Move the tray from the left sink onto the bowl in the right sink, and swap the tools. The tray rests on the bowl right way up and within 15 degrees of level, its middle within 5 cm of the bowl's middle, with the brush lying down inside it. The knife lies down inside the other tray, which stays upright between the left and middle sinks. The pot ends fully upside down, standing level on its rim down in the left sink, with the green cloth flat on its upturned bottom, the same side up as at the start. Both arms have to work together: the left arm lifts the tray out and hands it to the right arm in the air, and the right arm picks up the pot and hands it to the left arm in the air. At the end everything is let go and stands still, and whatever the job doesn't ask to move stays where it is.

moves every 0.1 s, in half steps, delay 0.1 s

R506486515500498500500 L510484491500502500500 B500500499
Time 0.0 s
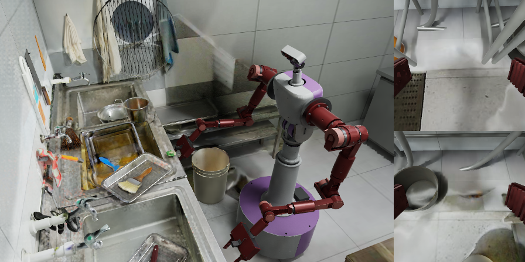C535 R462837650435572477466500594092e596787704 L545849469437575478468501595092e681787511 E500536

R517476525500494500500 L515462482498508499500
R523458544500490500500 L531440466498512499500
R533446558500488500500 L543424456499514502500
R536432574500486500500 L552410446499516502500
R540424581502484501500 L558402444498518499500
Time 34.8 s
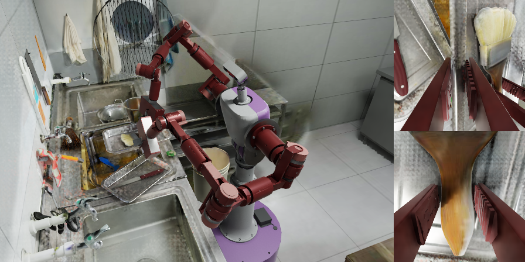C535 R443708543478597487445499584032e471621641 L440706516459574553470434569010e526676408 E500536

R500500500500498500522
R500500500500500500513
hold
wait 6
R500478500
R499458502
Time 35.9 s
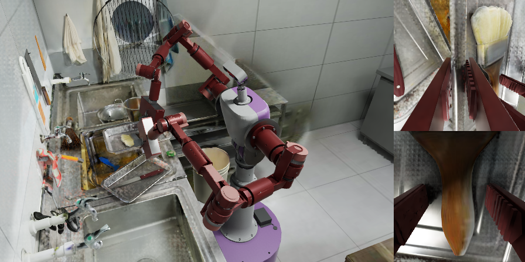C535 R443708543478597488445498583053e471621643 L441706516458572555470432567010e527677407 E500536

R492440510489504502500
R483426517479508505500
R472446530463516508500
R463468537450520509500
R458474544447520510500
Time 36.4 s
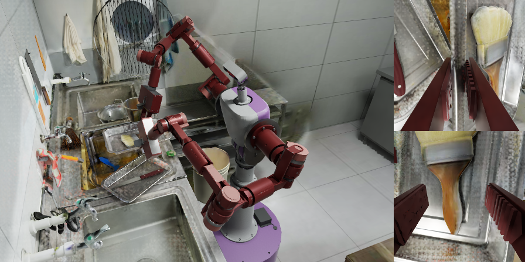C535 R439694546473591469451514586053e474620658 L441706516458572555470432567010e528677407 E500536

R459474542447522510500
R459476542450522509500
R461474541447520510500
R464520523459516508500
R465564502472510507500
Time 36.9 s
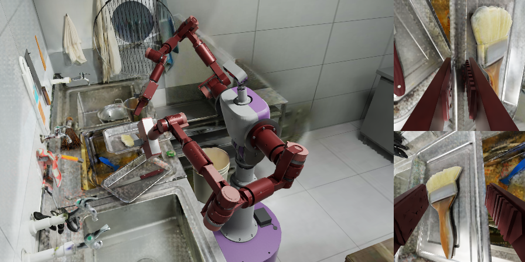C535 R428689557456565438465552578053e481628690 L441706516458572555470432567010e528677407 E500536

R478576483488504504500
R491576473
R501554475
R506534479
R503516486500500500460
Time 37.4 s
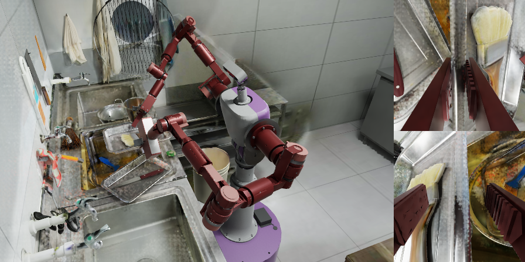C535 R424705553452558434468558575053e478627686 L441706516458572555471432567010e527677407 E500536

R501504496500500500460e503490491
R500500500500500500470e506492496
R500500500500500500483
R501500498500498500490
R500500500500498500491
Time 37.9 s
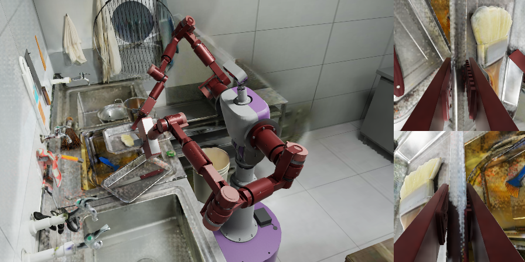C535 R424707552452558435468558575011e478625683 L441706516458572555470432567010e527677407 E500536

R500498500500500500491
hold
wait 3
L500500500498500499535
L500498500500500500535
L500498500500500500519
